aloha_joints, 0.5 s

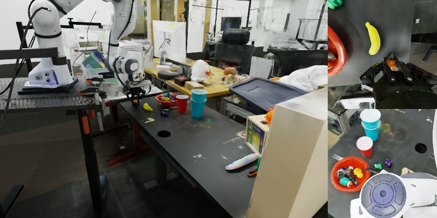R joints 16 54 -3 -129 -36 183 -53, 403 153 20, -2 0 -100, -97 -23 2, 35. Camera 351 -1141 548, 17 90 -40, 98 -18 1
[0.288, 0.949, -0.052, -2.252, -0.632, 3.191, -0.932, 0.40]

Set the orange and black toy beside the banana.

[0.269, 0.946, -0.036, -2.251, -0.633, 3.178, -0.937, 0.68]
